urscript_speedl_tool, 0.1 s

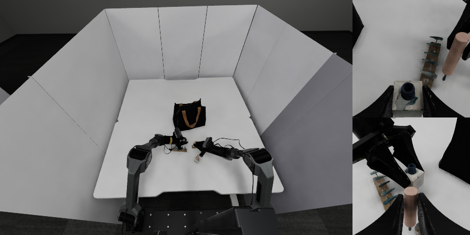R 122 864 463, -81 33 48, 52 1 86, 13. L 52 892 506, 81 53 26, 30 0 -95, 27. Camera 963, -1 78 63, 100 2 0

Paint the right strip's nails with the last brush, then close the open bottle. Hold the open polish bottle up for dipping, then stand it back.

speedl(in_tool([0.004, -0.003, -0.001, 0.00, 0.00, 0.00]), a=5) # right
rq_move(255) # right
speedl(in_tool([0.000, 0.000, 0.000, 0.00, 0.00, 0.00]), a=5) # left
rq_move(255) # left
